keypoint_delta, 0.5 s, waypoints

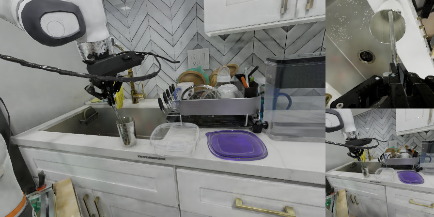R -200 141 542, -9 92 37, -76 18 -63, 9. Camera 557, -4 33 94, 99 11 0

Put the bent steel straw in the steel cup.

R502507497532492524477508481
